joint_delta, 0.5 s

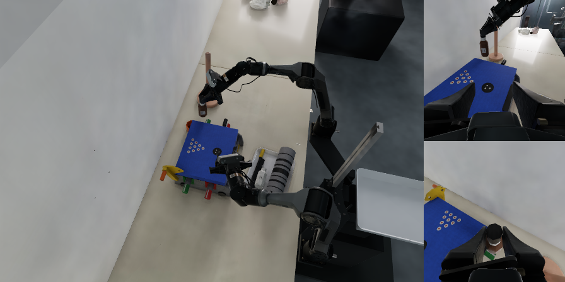R joints 2 117 -105 40 39 -49, 568 -184 248, 69 41 -60, 51 -86 -1, 25. L joints -11 102 -62 87 -51 -58, 403 59 223, 41 -85 -34, -90 -43 0, 62. Camera 316 639 1234, 13 -52 -84, -97 -25 0

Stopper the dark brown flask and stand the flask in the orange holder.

R509583459517416496475 L500500500500500500499
